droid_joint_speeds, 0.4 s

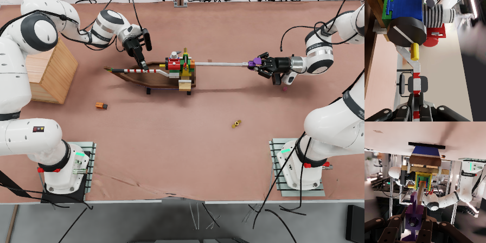R joints -16 30 4 -137 78 87 10, 407 -331 154, 1 100 4, -100 1 -4, 24. L joints 5 60 -30 -84 -37 72 45, 378 165 178, -88 -47 2, 2 -1 100, 12. Camera -225 8 1027, 37 -1 -93, -2 -100 0

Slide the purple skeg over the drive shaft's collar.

[0.00, 0.00, 0.01, 0.00, 0.01, 0.01, 0.00, 1.00, 0.00, 0.00, 0.00, 0.00, 0.00, 0.00, 0.00, 1.00]
